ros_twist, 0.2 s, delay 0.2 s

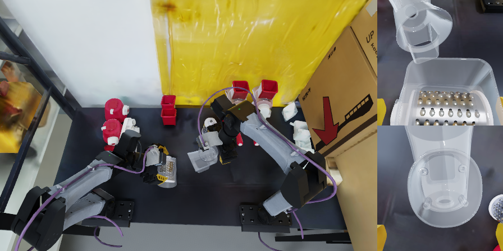R 221 -108 167, -10 23 -97, 93 37 -1, 92. L 159 89 116, 2 -85 -53, -100 -4 2, 92. Camera -104 3 969, 46 0 -89, 3 -100 2

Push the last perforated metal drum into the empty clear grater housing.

right_twist: {linear: {x: 0.000, y: 0.000, z: 0.000}, angular: {x: 0.00, y: 0.00, z: 0.00}}
right_gripper: {position: 0.093}
left_twist: {linear: {x: -0.020, y: 0.106, z: 0.075}, angular: {x: -0.02, y: -0.06, z: -0.09}}
left_gripper: {position: 0.093}
